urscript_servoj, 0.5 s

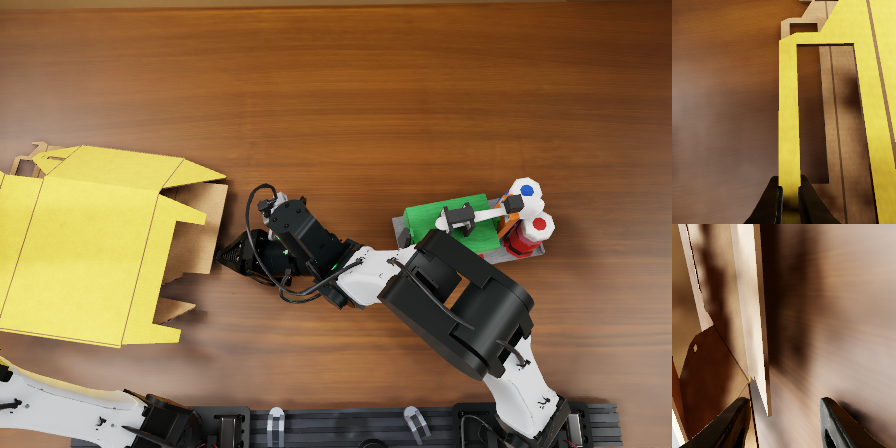R joints 50 124 57 33 -27 73, 259 190 27, 11 85 -51, -9 -50 -86, 35. L joints 67 120 85 -40 41 69, 284 601 82, 69 -11 -72, -16 -99 0, 9. Camera 28 21 917, 31 0 -95, -1 -100 0
servoj([0.8729, 2.1690, 1.0013, 0.5681, -0.4780, 1.2728]) # right
rq_move(161) # right
servoj([1.1631, 2.0867, 1.4771, -0.6976, 0.7198, 1.1994]) # left
rq_move(230) # left

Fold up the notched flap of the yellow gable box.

servoj([0.8673, 2.1675, 1.0004, 0.5757, -0.4598, 1.2793]) # right
rq_move(164) # right
rq_move(255) # left
